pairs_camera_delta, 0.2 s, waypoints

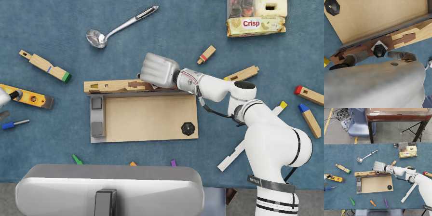R -14 -85 1031, 0 15 99, -96 -29 4, 40, tips 3 95 123, -9 129 148, -17 78 93, -35 75 87, -51 83 81. L -410 -6 935, 28 16 95, 64 -76 -6, 40, tips -1 87 124, 19 122 151, 18 80 75, 34 84 73, 51 87 68. Camera 1136, 0 -15 -99

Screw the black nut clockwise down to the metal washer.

R: position x=-3 y=+3 z=+4 rotation rx=-0.5 ry=+0.0 rz=-0.5 grip=-11 thumb thumb_x=+0 thumb_y=+2 thumb_z=-3 index index_x=+0 index_y=-4 index_z=-1 middle middle_x=+0 middle_y=+0 middle_z=+0 little little_x=+0 little_y=+0 little_z=+0 | L: position x=+0 y=+0 z=+0 rotation rx=-0.1 ry=+0.0 rz=+0.1 grip=+3 thumb thumb_x=+0 thumb_y=+1 thumb_z=-1 index index_x=+0 index_y=+0 index_z=+0 middle middle_x=+0 middle_y=+0 middle_z=+0 ring ring_x=+0 ring_y=+0 ring_z=+0 little little_x=+0 little_y=+0 little_z=+0
